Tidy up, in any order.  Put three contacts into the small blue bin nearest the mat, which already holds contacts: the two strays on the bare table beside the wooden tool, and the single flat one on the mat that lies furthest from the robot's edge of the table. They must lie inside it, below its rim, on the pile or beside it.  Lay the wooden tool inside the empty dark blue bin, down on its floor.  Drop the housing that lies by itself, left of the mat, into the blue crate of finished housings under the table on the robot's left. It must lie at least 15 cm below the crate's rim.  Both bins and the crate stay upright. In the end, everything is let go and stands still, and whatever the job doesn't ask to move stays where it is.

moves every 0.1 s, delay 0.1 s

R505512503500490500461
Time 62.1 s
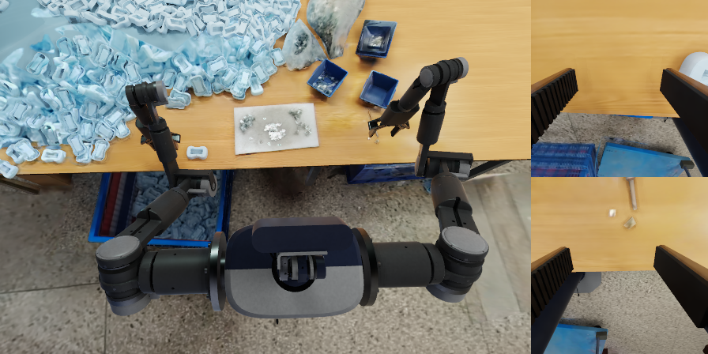C573 R605747366500600498600500504074e632726328 L402763361497600494600503504075e426739318

R508523506501479501461 L498501499
R512529505501476500471 L497501499
R513530505500476499490e533502483 L498501499
R512527504500478499505e532499484
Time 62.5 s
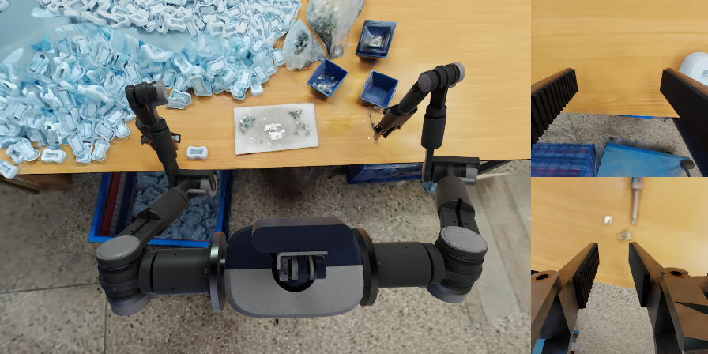C573 R608756369500600500595500533031e638729324 L402763361497600494600503504075e426739318

R514525504500480499500
R507513502500490500500
R502504499
hold
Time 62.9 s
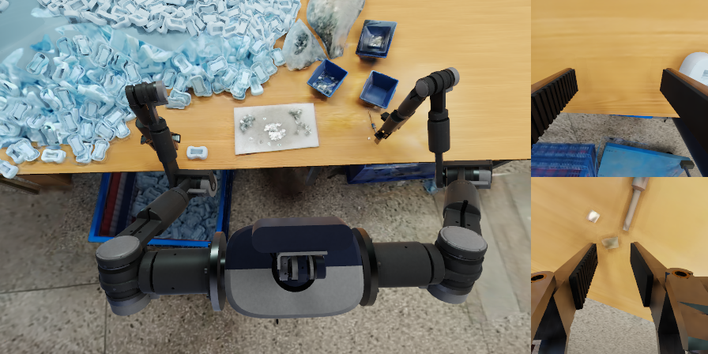C573 R612764371501600499585499552033e647728320 L402763361497600494600503504075e426739318

R497499500
R497498501
R498498501
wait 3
R498506499
R497512498
R498512498
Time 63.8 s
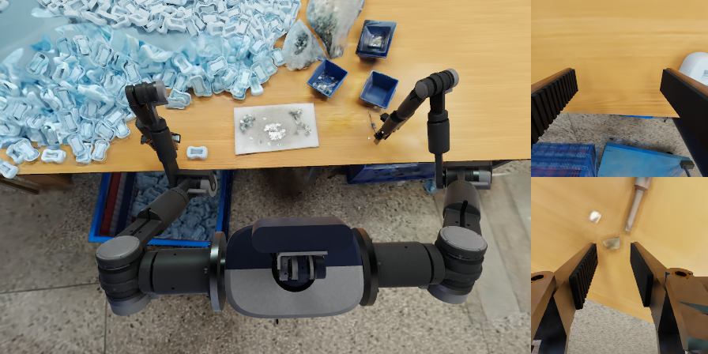C573 R612765371501600500585499552033e647729319 L402763361497600494600503504075e426739318

R500510499
R500507499
R500505499
R500503500500500500495e505498498
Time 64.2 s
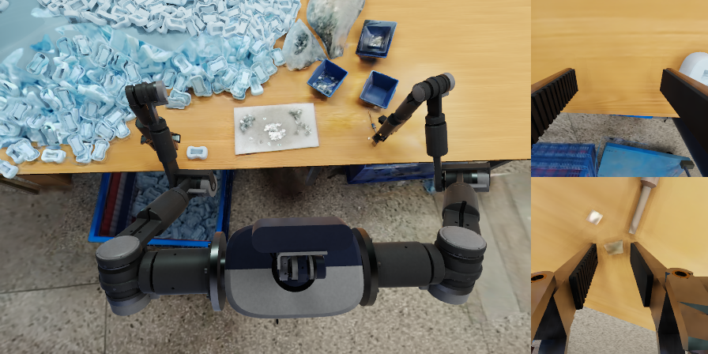C573 R612769370501600500585500552033e648731317 L402763361497600494600503504075e426739318

R500501500500500500495e505497499
R502500500500500500493
R501500500500500500493
R500500500500500500493
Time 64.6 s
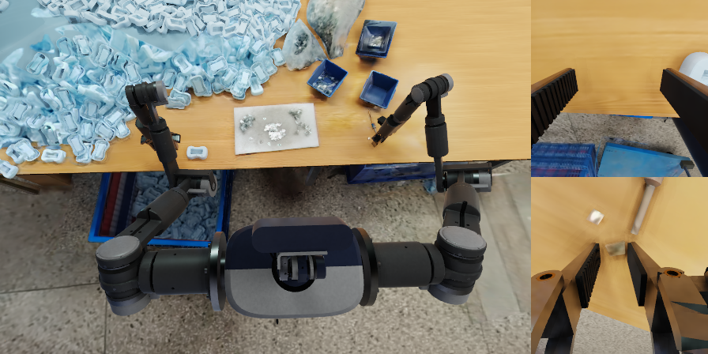C573 R611770370501600500585500553026e649731317 L402763361497600494600503504075e426739318

R500500500500500500493
R500500500500500500493
R500500500500500500493
R500500500500500500493
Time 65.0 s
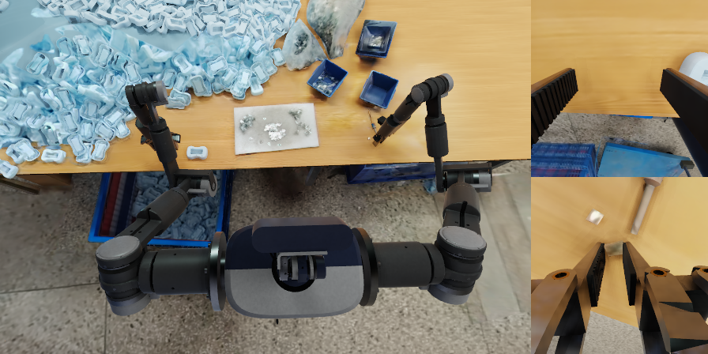C573 R611770370501600500585500553017e649731317 L402763361497600494600503504075e426739318

R500500500500500500495
R500500500500500500495
R500500500500500500507
hold
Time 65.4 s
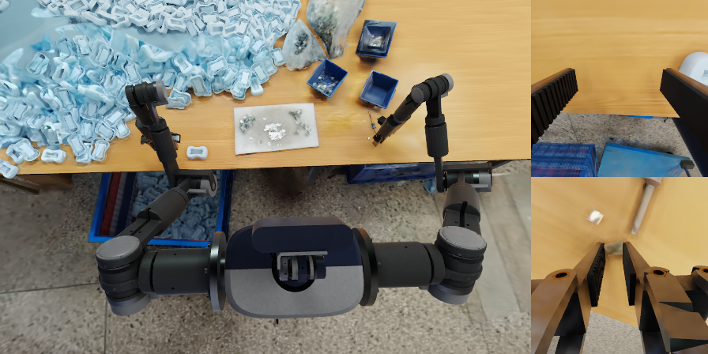C573 R611770370501600500585500553017e649731317 L402763361497600494600503504075e426739318

hold
hold
R498488503502500501500
R496476506503500501500
R486475522505500501500
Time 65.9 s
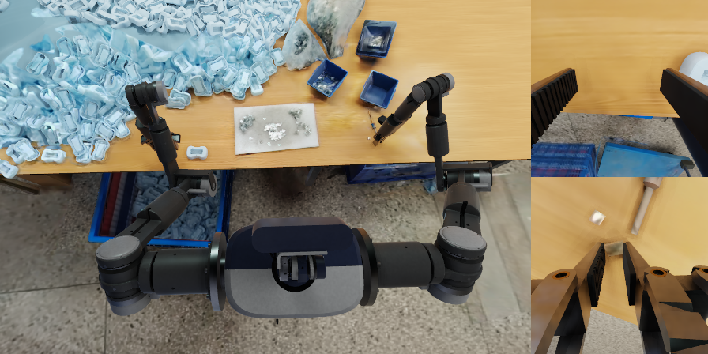C573 R611767370500600500585499553017e648730318 L402763361497600494600503504075e426739318

R475478536507500501500
R467480543507499502500
R465480546507499502500
R465481545507499502500
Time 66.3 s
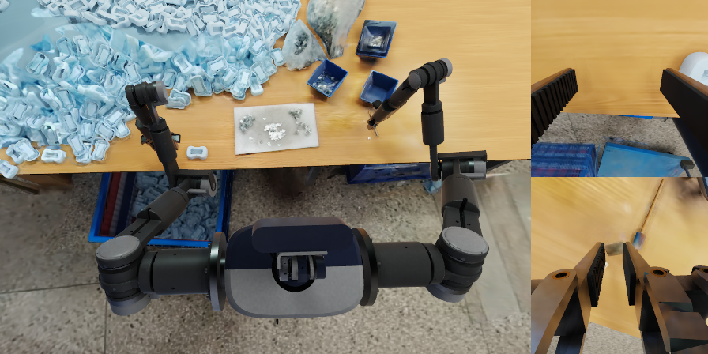C573 R603759383499600509586497552017e642725325 L402763361497600494600503504075e426739318

R464481545507499502500
R464484546506500502500
R464486546506499502500
R463489547507499502500
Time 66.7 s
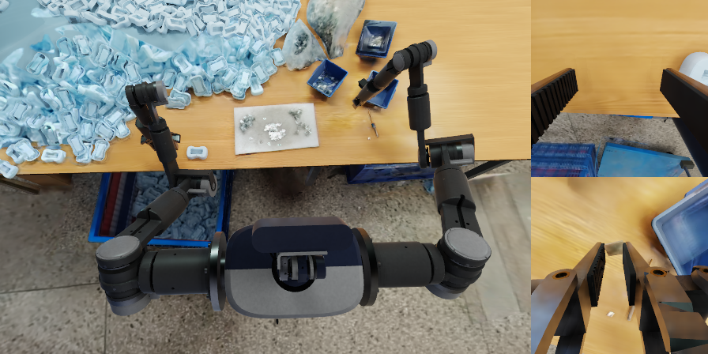C573 R589752403496598519586494551017e629717334 L402763361497600494600503504075e426739318

R463490547507500502500
R463493544506499501500
R464496543506499501500
R471497534505500502500
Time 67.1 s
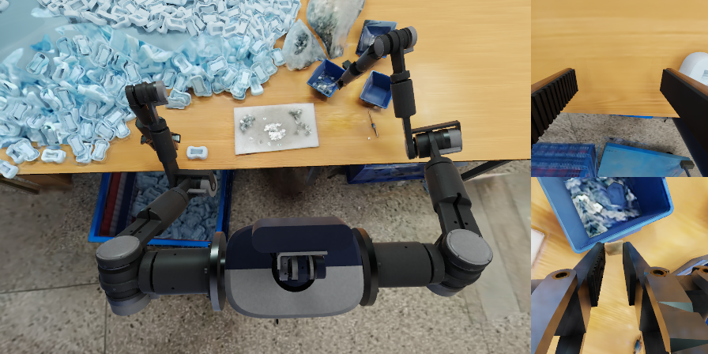C573 R573749426494595530586490550017e615708339 L402763361497600494600503504075e426739318

R478498524503500501500
R488499512
R495499501
hold
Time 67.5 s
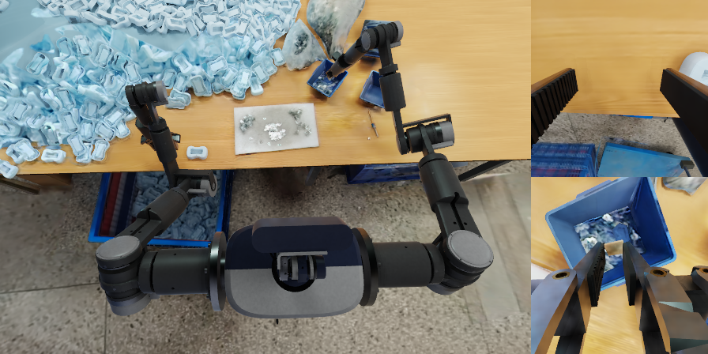C573 R565749434492594534586489550017e607704341 L402763361497600494600503504075e426739318

hold
R498513505
R495526510
R494529510
R495529509
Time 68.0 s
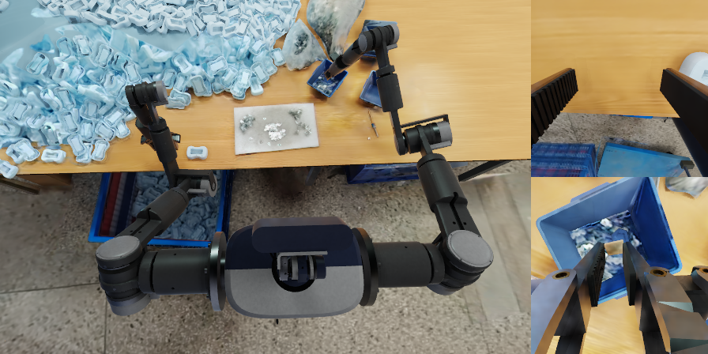C573 R564754437492593535586488550017e606705341 L402763361497600494600503504075e426739318

R497518505500499500514
R498507500500499500512
R500502499500500500509
hold
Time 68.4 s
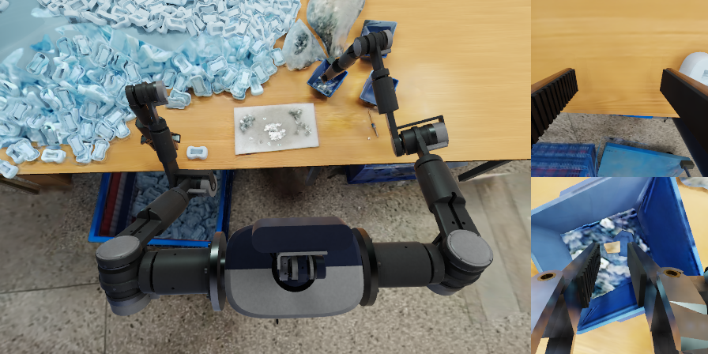C573 R563760439492594535586488550027e604706340 L402763361497600494600503504075e426739318

hold
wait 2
R501485494
R503469488
R511467478499504501500
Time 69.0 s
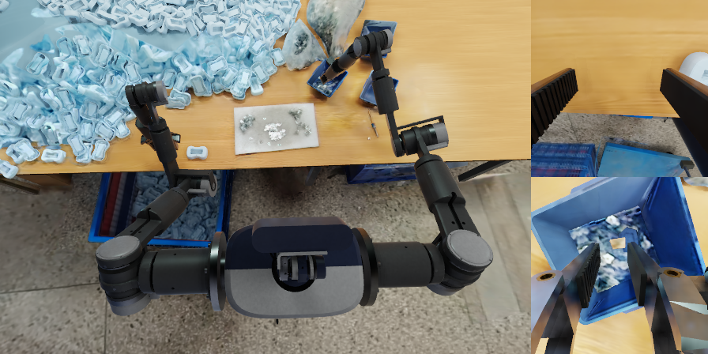C573 R562757436492594534585489551027e605706340 L402763361497600494600503504075e426739318

R518470469497507501500
R528484460494512500500
R534498453492517500500
R535508451491517501500
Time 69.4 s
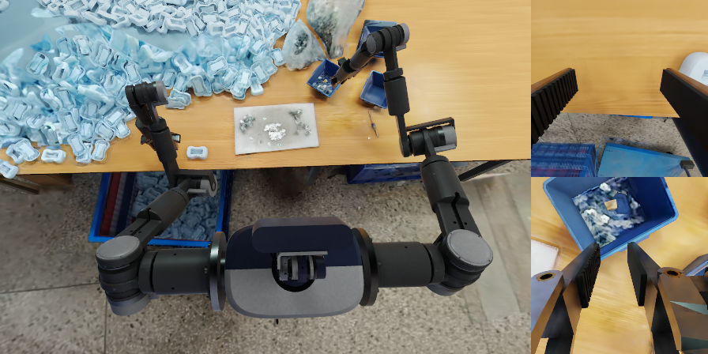C573 R571747421496596528592492538027e612708340 L402763361497600494600503504075e426739318

R534512453492516501500
R535516452492515501500
R534519453493513501500
R534521453493514501500
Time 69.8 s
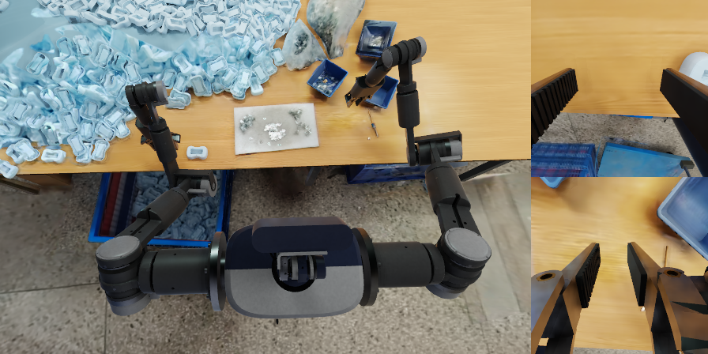C573 R586752401500599516599497516027e621718335 L402763361497600494600503504075e426739318

R534523451492516501500
R529523458492514501500
R526523463493512501500
R519521473494510500500
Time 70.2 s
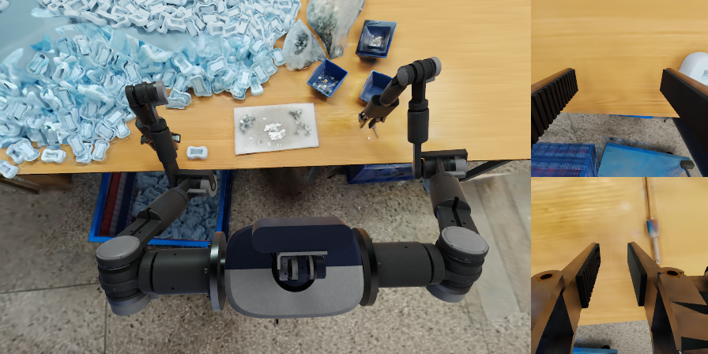C573 R599760382501600505600500495027e629729327 L402763361497600494600503504075e426739318

R514521480495508500500
R507512489498505500500
R503504496
hold
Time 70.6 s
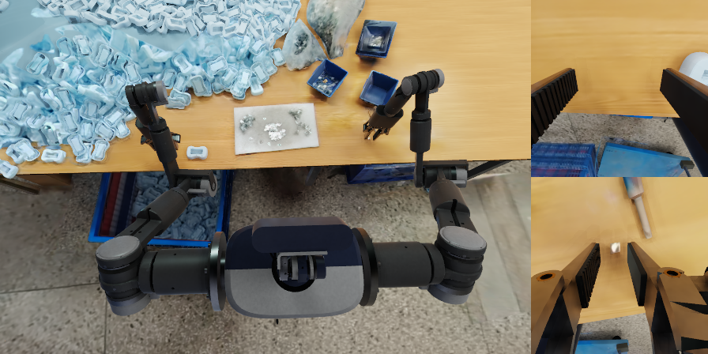C573 R603767375501600499599499485027e633734322 L402763361497600494600503504075e426739318

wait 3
R500503501
R501506501500499500500
R501506500
R501506499
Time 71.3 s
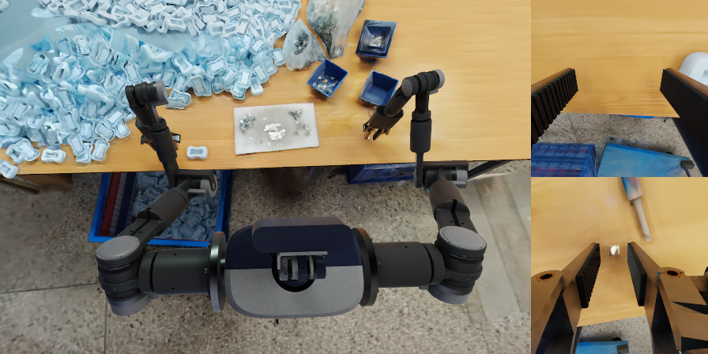C573 R604768375501600500599499485027e633735322 L402763361497600494600503504075e426739318

R500505499
R500503500
R500503500
R500503500e506498499
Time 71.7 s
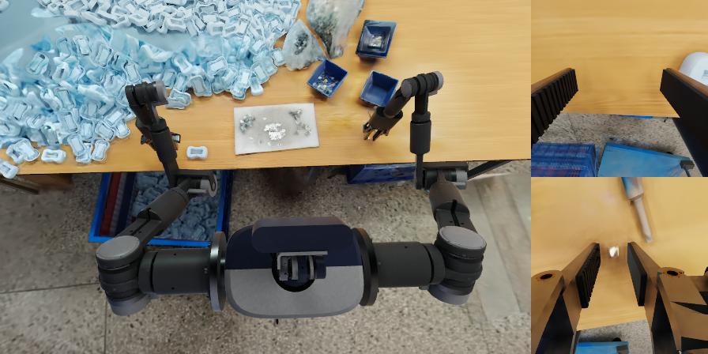C573 R604770375501600500599499485027e633736321 L402763361497600494600503504075e426739318

R500502500500499500495e506498499
R502501500500500500495
R501501500500500500495
R500500500500500500493
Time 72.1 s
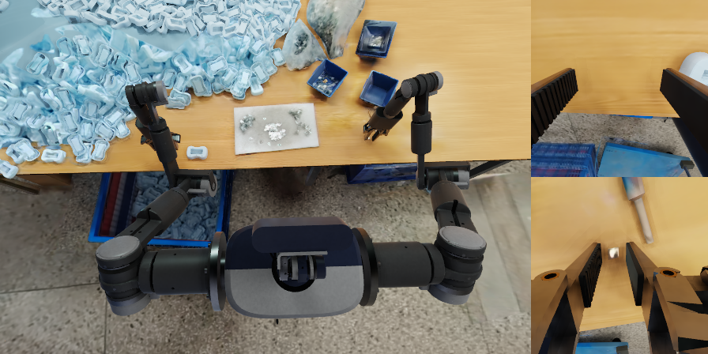C573 R604770375500600500599500486024e635735321 L402763361497600494600503504075e426739318

R500500500500500500493
R500501500500500500493
R498500499500499500493
R500498499500499500494
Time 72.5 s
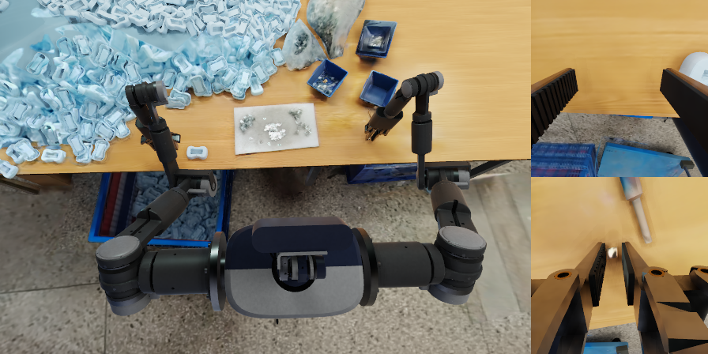C573 R604770375500600500599500486015e635735321 L402763361497600494600503504075e426739318

R500499500500500500495
R500500500500500500495
R500500500500500500495
hold
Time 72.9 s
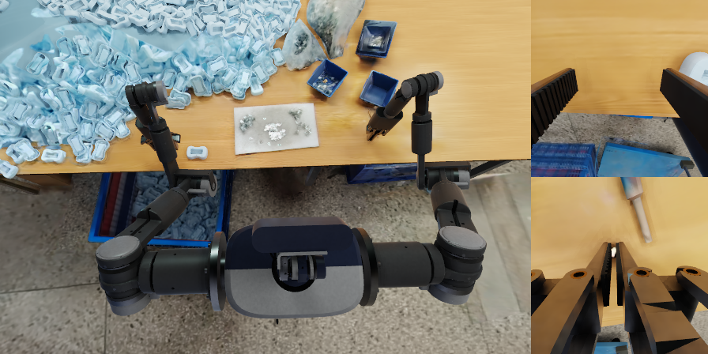C573 R604770375501600500599500486004e635735321 L402763361497600494600503504075e426739318

hold
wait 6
R500494501501500500500
R500488501502500501500
R495479507505500502500
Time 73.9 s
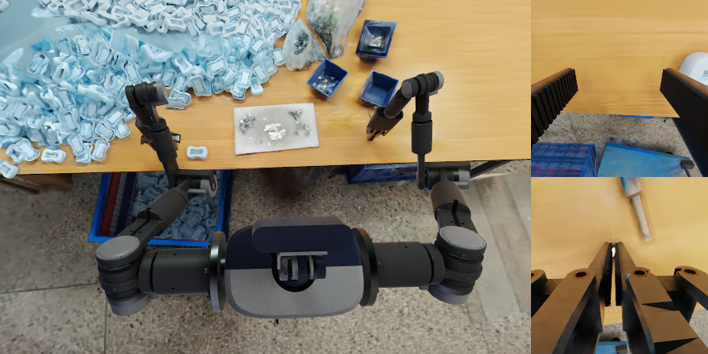C573 R604770375501600500599499486003e635735321 L402763361497600494600503504075e426739318

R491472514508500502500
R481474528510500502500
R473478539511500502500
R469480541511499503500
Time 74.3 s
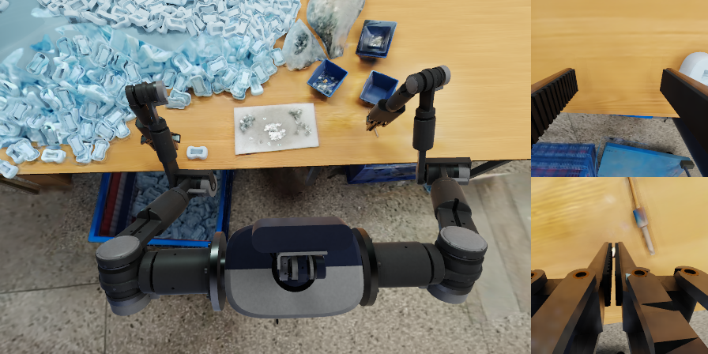C573 R599759383498599513599504486003e632731325 L402763361497600494600503504075e426739318

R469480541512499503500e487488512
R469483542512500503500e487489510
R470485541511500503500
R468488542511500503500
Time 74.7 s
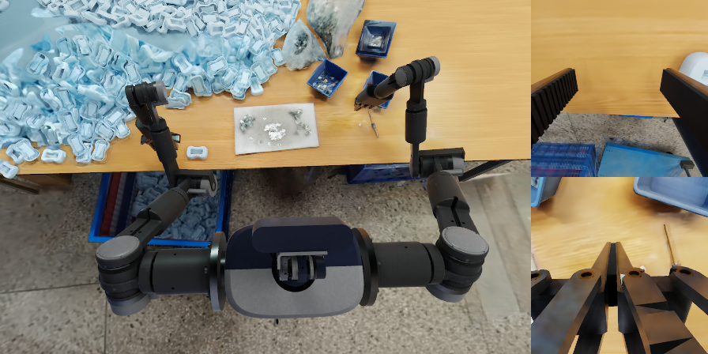C573 R586751402493595530599511488000e626727329 L402763361497600494600503504075e426739318

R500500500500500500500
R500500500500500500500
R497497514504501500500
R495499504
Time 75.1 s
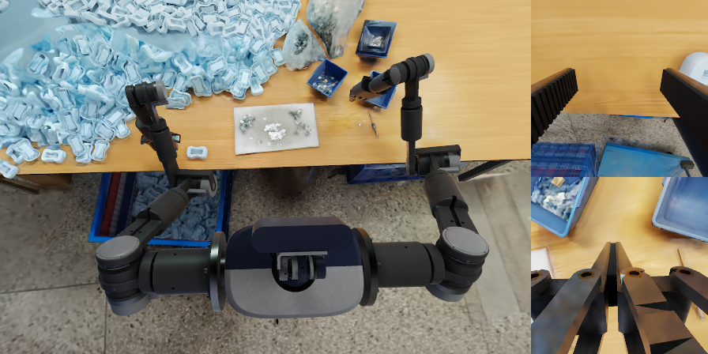C573 R582749409492593536598513488000e623726330 L402763361497600494600503504075e426739318

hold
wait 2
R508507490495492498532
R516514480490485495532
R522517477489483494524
